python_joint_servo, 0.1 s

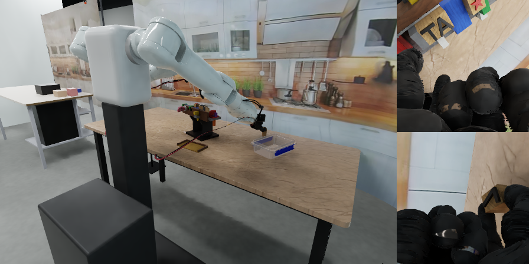R joints -38 -71 19 -22 -117 3 -6, 695 -325 55, 43 -61 -66, -81 -58 1, 23, tips -7 -131 193, -10 -167 191, 6 -121 124, 17 -127 123, 27 -118 106. L joints -144 81 154 -99 75 17 -83, 466 -66 253, 3 5 -100, 97 -24 2, 34, tips -9 115 197, -14 161 201, 3 115 136, 20 117 137, 34 114 113. Camera -528 -766 485, 75 57 -34, 60 -80 0
right.servo_j([-0.664, -1.239, 0.329, -0.388, -2.041, 0.054, -0.112])
right.gripper.move(0.023)
right.move_thumb(-0.007, -0.131, 0.193)
right.move_index(-0.010, -0.167, 0.191)
right.move_middle(0.006, -0.121, 0.124)
right.move_ring(0.017, -0.127, 0.123)
right.move_little(0.027, -0.118, 0.106)
left.servo_j([-2.517, 1.407, 2.688, -1.730, 1.311, 0.303, -1.442])
left.gripper.move(0.034)
left.move_thumb(-0.009, 0.115, 0.197)
left.move_index(-0.014, 0.161, 0.201)
left.move_middle(0.003, 0.115, 0.136)
left.move_ring(0.020, 0.117, 0.137)
left.move_little(0.034, 0.114, 0.113)

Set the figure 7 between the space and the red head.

right.servo_j([-0.687, -1.102, 0.339, -0.659, -2.030, -0.026, -0.011])
right.gripper.move(0.000)
right.move_thumb(-0.008, -0.130, 0.193)
right.move_middle(0.006, -0.121, 0.123)
left.gripper.move(0.036)
left.move_thumb(-0.008, 0.115, 0.197)
left.move_little(0.033, 0.114, 0.113)
